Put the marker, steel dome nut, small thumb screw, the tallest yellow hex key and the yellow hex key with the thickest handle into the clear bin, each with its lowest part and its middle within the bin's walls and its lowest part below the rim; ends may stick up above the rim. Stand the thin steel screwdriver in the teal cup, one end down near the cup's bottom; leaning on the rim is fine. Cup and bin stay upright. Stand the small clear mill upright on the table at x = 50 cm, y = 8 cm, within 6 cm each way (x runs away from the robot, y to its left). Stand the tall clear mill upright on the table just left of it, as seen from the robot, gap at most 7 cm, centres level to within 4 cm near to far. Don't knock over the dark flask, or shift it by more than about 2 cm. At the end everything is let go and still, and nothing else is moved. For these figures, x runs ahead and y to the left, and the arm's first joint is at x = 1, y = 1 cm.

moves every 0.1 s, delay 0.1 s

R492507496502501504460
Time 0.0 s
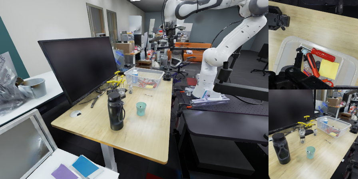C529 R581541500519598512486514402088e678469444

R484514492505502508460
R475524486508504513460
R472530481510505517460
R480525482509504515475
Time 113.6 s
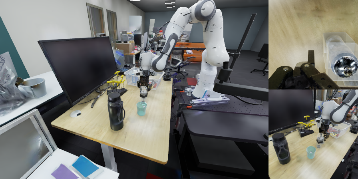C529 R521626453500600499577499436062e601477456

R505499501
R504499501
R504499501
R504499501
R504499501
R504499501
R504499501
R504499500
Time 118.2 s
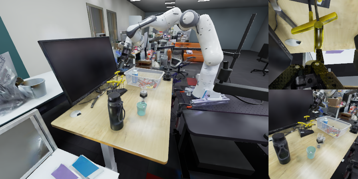C529 R468577479469573439588499453043e595489480

R475516488492497506500
R478514490494498505500
R480512492495498505500
R481512493496499505500
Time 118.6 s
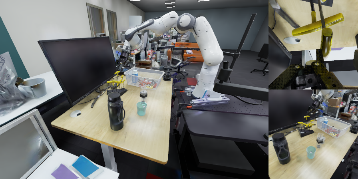C529 R466581477469571436589497454043e592493482

R481512493496499505500
R481513492496499505500
R481514492496499505500
R481514492496499505500
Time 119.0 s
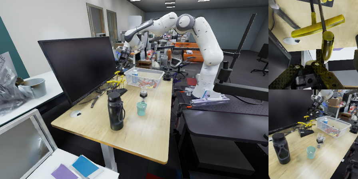C529 R465583476469570436589498455043e591494482

R481511494496499505500
R482509495496499505500
R482506496497500505500
R483505496497500505500
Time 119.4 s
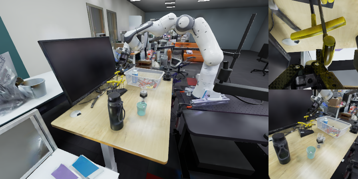C529 R465584475469570436589498455043e591494482

R483505496497499505500
R484505496496499504500
R484505496496499504500
R484506496496499504500
R485506496496499504500
R485506496496499504500
R485506496496499504500
R486506495496499504500
R486506495496499504500
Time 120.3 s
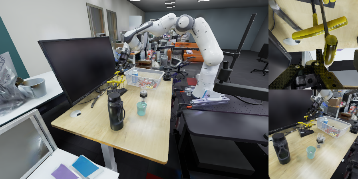C529 R464584475468570436589498455043e590495482

R487506497497499504500
R488505498498499503500
R489503498498500503500
R489503498498500503500
